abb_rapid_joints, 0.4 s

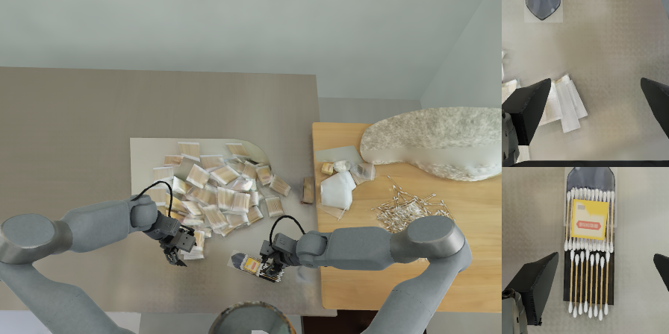R joints -151 -51 73 106 76 -20 2, 378 -66 75, 13 40 -91, 94 -33 -1, 77. L joints 132 44 -61 -99 -41 -7 41, 373 190 142, -16 -40 -90, -94 35 1, 76. Camera -1 14 1424, 49 -1 -87, 1 -100 2
T_ROB_R: MoveAbsJ [-150.8,-50.7,72.9,106.4,75.8,-20.2,1.7], vmax, fine, tool0;
T_ROB_R: g_MoveTo 76.9;
T_ROB_L: MoveAbsJ [131.7,43.6,-61.0,-99.0,-41.3,-6.7,41.0], vmax, fine, tool0;
T_ROB_L: g_MoveTo 75.7;

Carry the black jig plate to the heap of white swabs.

T_ROB_R: MoveAbsJ [-153.1,-55.1,73.4,104.2,78.2,-19.3,4.3], vmax, fine, tool0;
T_ROB_R: g_MoveTo 75.7;
T_ROB_L: MoveAbsJ [130.8,42.1,-60.2,-98.3,-40.6,-8.2,42.0], vmax, fine, tool0;
T_ROB_L: g_MoveTo 76.1;
